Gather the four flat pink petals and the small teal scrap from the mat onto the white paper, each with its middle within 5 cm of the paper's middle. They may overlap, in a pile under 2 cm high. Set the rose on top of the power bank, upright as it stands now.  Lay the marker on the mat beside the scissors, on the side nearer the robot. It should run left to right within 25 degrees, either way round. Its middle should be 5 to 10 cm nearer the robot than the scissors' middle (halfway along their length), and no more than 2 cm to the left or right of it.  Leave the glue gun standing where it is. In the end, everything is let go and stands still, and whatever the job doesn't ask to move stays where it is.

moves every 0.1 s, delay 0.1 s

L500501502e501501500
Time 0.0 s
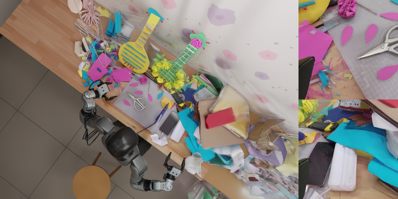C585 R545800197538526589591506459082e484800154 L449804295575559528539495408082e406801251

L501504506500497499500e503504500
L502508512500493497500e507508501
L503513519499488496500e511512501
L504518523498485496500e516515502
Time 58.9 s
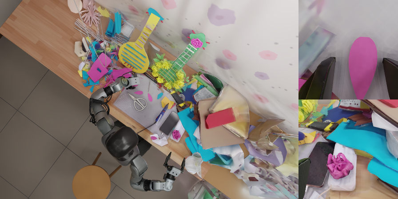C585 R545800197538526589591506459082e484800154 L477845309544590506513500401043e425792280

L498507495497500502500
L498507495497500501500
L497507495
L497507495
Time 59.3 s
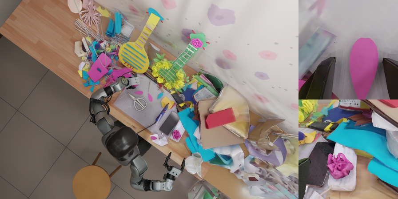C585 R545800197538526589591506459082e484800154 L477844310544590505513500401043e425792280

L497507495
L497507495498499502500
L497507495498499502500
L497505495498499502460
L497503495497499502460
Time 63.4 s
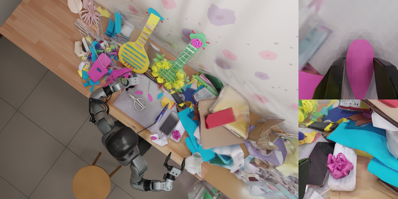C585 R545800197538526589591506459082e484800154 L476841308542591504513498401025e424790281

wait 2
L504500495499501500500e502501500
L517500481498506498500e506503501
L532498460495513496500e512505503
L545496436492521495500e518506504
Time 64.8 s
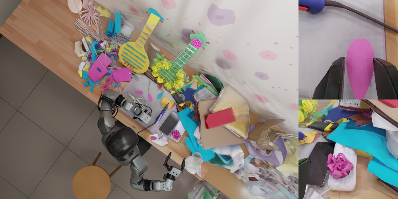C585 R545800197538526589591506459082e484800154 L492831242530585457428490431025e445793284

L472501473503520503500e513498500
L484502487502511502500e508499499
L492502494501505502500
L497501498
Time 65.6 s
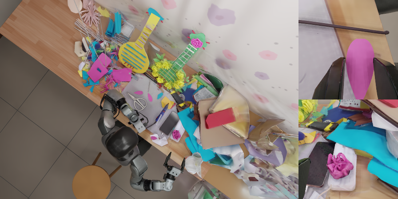C585 R545800197538526589591506459082e484800154 L485831236521587455417491444025e449792284

hold
hold
hold
L504500496499499499500e503502499
L516502488497498497500e511506495
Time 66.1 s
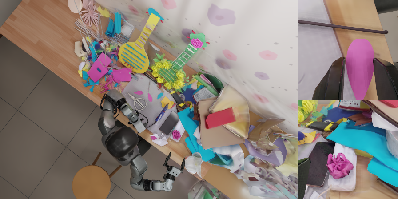C585 R545800197538526589591506459082e484800154 L486831236520587455417491444025e451793283

L530505477494495496500e521510490
L542508469493493494500e530513483
L547513464494490494500e535513478
L548517463497489494500e537512473
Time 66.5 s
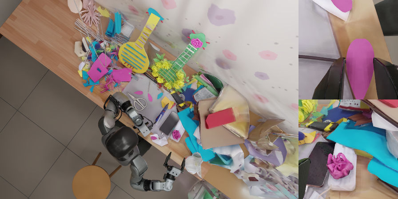C585 R545800197538526589591506459082e484800154 L499833225529582450420492440025e460796278

L544519465501488495500e535508470
L537519471504489495500e531506470
L528516478506490496500e524503474
L518511488505493497500e514501483
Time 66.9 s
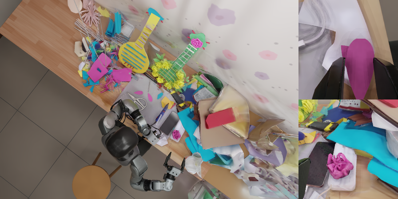C585 R545800197538526589591506459082e484800154 L513840213540581457428500431025e470799269

L509505495502496498500e506500492
L504501499
L502498498
L501498499
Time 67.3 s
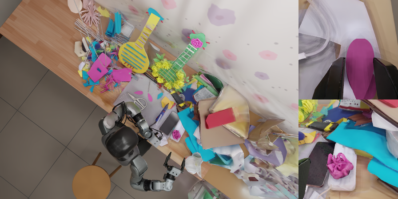C585 R545800197538526589591506459082e484800154 L514841212542581460430501429025e473799266

L501498499
L501498499
L501498498
L501499499
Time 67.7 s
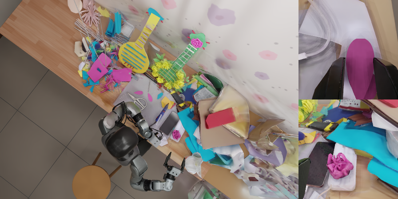C585 R545800197538526589591506459082e484800154 L514841212543581460430502429025e473799266

hold
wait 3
L500499500500500500519
L500498500500500500519
L500498499500500500511
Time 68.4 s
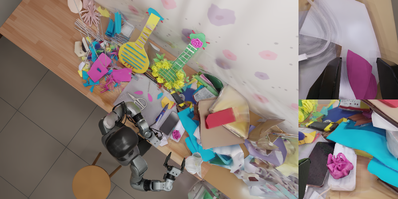C585 R545800197538526589591506459082e484800154 L515841212543581460430502428041e473799266

hold
hold
hold
hold
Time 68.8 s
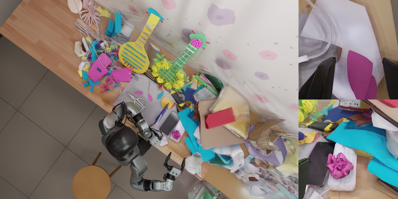C585 R545800197538526589591506459082e484800154 L515841212544581460430502429042e473799266

L498500503501501500500e500497503
L494499509502503500500e500491510
L487498517504507501500e498483519
L478497523504509503500e496474527
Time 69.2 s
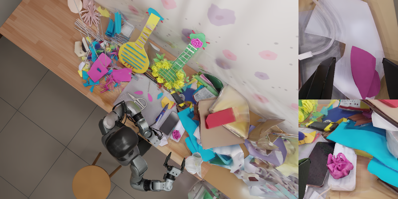C585 R545800197538526589591506459082e484800154 L514840216543582462428505431042e472795270

L470496527504510505500e492466531
L462494530503509508500e487460532
L456491529501507511500e482457529
L453488526499504512500e478456525
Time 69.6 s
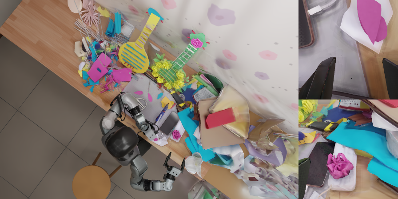C585 R545800197538526589591506459082e484800154 L503837228534587463421505438042e468782280

L454486521498501513500e476459519
L459486513496499512500e476466513
L467488507495497510500e479475509
L478492503496497507500e485485505
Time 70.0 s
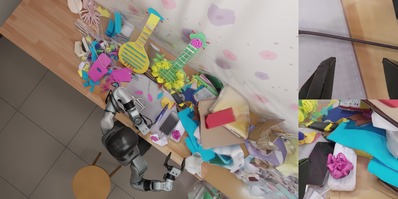C585 R545800197538526589591506459082e484800154 L490831235523589462422494438042e462769286

L488497500497498504500e493493502
L495500500
L498501501
hold
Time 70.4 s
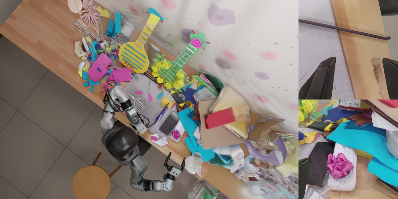C585 R545800197538526589591506459082e484800154 L487830235521589460422490438042e459766287

L500501502
L501501503
L501501502
hold
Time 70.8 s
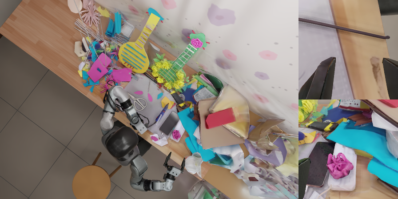C585 R545800197538526589591506459082e484800154 L487831235521589460423489437042e459766287

hold
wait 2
L504501505500496500500e497500501
L514505521499486500500e487501504
L523510546498472499500e474502506
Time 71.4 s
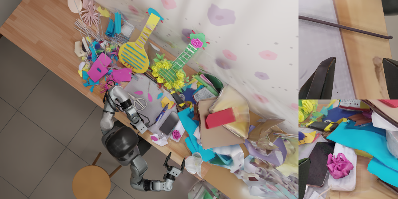C585 R545800197538526589591506459082e484800154 L488831238523589461427489432042e455767288

L524516573499460499500e462503507
L515520595501454498500e456503504
L497521608504453498500e455502500
L479518607507458498500e458499496
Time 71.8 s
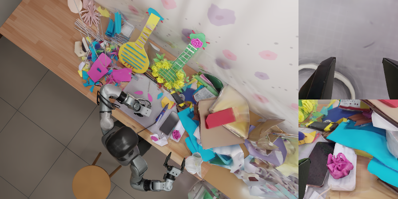C585 R545800197538526589591506459082e484800154 L494837269541589480473491404042e443767289

L469513591508467499500e466498494
L473508560507479500500e478499495
L485504528504490500500e490500498
L496502508
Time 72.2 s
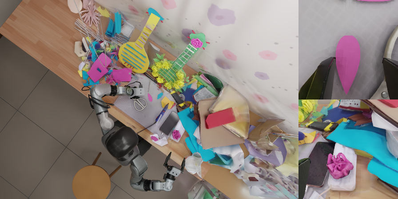C585 R545800197538526589591506459082e484800154 L485840293545589501504499400042e432766288

L499501502
L499501502
hold
hold
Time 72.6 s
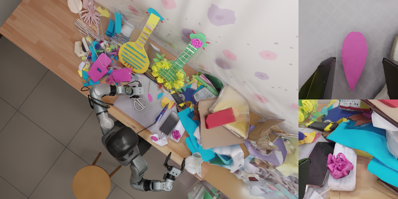C585 R545800197538526589591506459082e484800154 L484841293545589502505499400042e433767288

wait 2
L500506501e503503501
L502516502499500500500e509509503
L503519502e511511503
L502512503e507507502
L499506501
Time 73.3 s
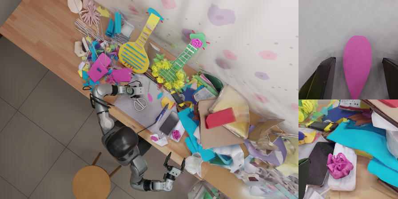C585 R545800197538526589591506459082e484800154 L487844295547588502505499400042e434769288

L495506498
L495506497499501503500
L495506497498501503500
L494506497498500503500
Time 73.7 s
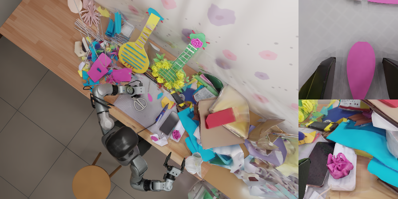C585 R545800197538526589591506459082e484800154 L487844295548588502505499400042e435769288

L494506497499500503500
L494506497499500503500
L494506497499500503500
L494506497499500503500
L494506497499500503500
L494506497499500503500
L494506497499500503500
L494506497499500503500
L494505497499500503460
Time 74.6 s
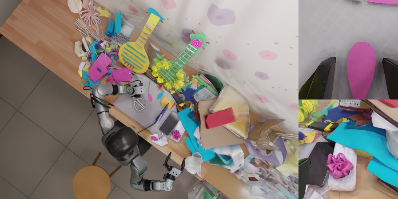C585 R545800197538526589591506459082e484800154 L487844295548588501505499400042e435769288

L494503497499500503460
L494504494498501503473
L496503494498501502477
L497503496498501502477
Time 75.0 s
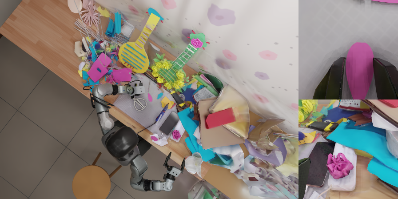C585 R545800197538526589591506459082e484800154 L487844295548588503506500400024e435769288

L497503496498501502477
L497503496
L497502496
L497502496
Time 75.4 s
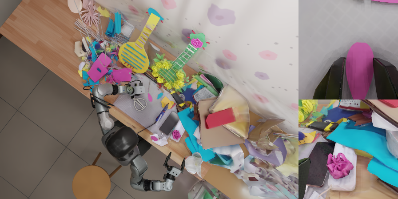C585 R545800197538526589591506459082e484800154 L487844295547588502505500400024e435769288

L497502497
L498502498
L498502498
L498502498
L499501498
L498501498
L498502498
L498502498
L499501498
L499501498
L498502498
L499495498500500501507
L499489498
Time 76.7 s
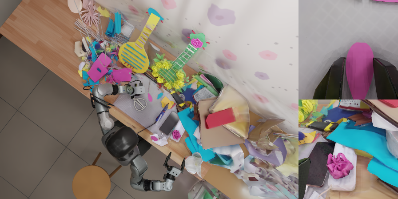C585 R545800197538526589591506459082e484800154 L486844295546589501504499400024e435768288

L499485500
L503487505
L507489506502499496500
L508492506502499496500
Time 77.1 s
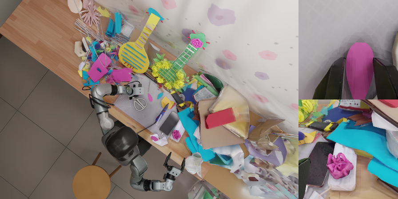C585 R545800197538526589591506459082e484800154 L483843292541591498503496400024e434767288

L509492507503498495500
L509492508503498495500
L509492508503498495500
L507493507502499497500
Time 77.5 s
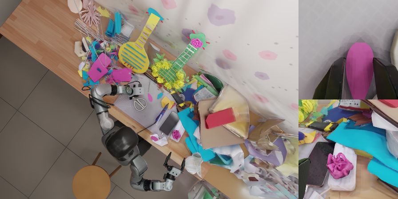C585 R545800197538526589591506459082e484800154 L484842293543590499504497400024e433767288

L505495505
L502497503
hold
hold
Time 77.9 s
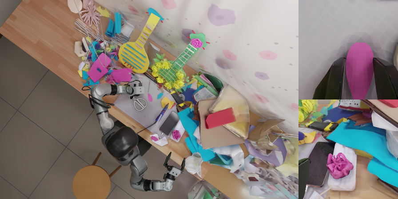C585 R545800197538526589591506459082e484800154 L485841294545589500504498400024e434766288

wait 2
L505499492500503500500e503500501
L518497472499511500500e513500503
L529494443498522500500e525500504
L530489417498532501500e537498504
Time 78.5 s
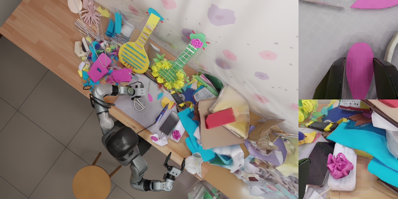C585 R545800197538526589591506459082e484800154 L491840285545589494492497400024e438766288

L518485404500540503500e543494501
L500484402504545504500e547491496
L481486413507546504500e546489492
L469489431509543504500e541489488
